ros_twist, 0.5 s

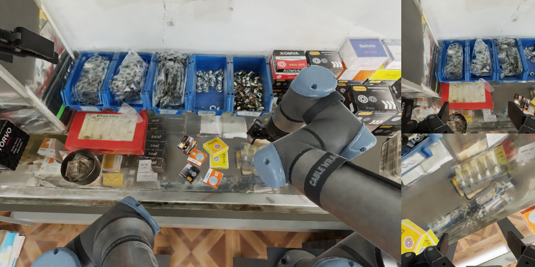R 358 -203 86, -3 8 -100, -48 -88 -5, 88. L 376 321 432, 48 -3 -87, -4 -100 1, 88. Camera 58 -10 734, 48 2 -88, 3 -100 -1

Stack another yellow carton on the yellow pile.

right_twist: {linear: {x: 0.029, y: 0.130, z: 0.006}, angular: {x: 0.13, y: -0.05, z: 1.11}}
right_gripper: {position: 0.087}
left_twist: {linear: {x: 0.000, y: 0.000, z: 0.000}, angular: {x: 0.00, y: 0.00, z: 0.00}}
left_gripper: {position: 0.088}
